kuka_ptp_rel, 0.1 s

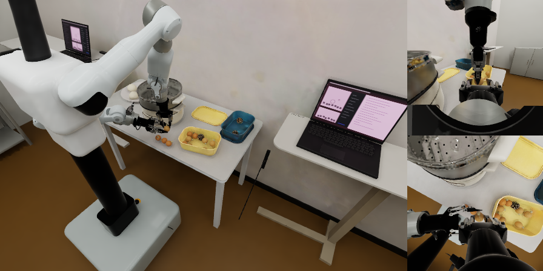R joints 58 74 -126 107 149 -27 18, 393 -131 124, 1 0 -100, 54 -84 0, 36. L joints 62 -68 11 -101 -7 13 16, 389 -135 118, 50 -81 -31, -85 -53 0, 57. Camera -252 -836 913, 61 42 -68, 57 -82 0

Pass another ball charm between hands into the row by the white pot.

R: GRIP(23.7)
L: PTP_REL {A1 -0.01, A2 -0.01, A3 0.03, A4 -0.07, A5 0.04, A6 0.07, A7 0.03}
L: GRIP(23.5)
